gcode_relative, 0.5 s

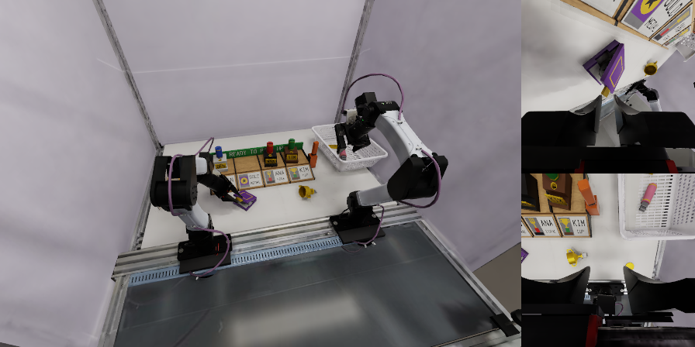R 210 -318 229, 56 0 -83, 1 -100 0, 70. L 176 160 69, 12 -61 -78, 37 -70 60, 25. Camera -432 176 756, 72 -14 -68, -19 -98 0

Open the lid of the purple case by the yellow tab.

T1 G91 G1 X0.0 Y0.0 Z0.0 A0.0 B0.0 C0.0 S70.3
T2 G91 G1 X20.0 Y-19.6 Z19.1 A9.8 B7.6 C5.3 S23.7
